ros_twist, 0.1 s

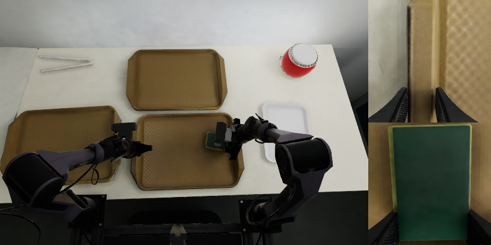R 264 -198 23, 6 24 -97, 99 -14 2, 56. L 221 165 38, 26 -7 -96, 7 -99 10, 27. Camera -12 -13 942, 36 -1 -93, 3 -100 2

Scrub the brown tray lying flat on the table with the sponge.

right_twist: {linear: {x: -0.123, y: -0.009, z: 0.003}, angular: {x: -0.07, y: 0.01, z: 0.01}}
right_gripper: {position: 0.015}
left_twist: {linear: {x: 0.000, y: 0.000, z: 0.000}, angular: {x: 0.00, y: 0.00, z: 0.00}}
left_gripper: {position: 0.000}
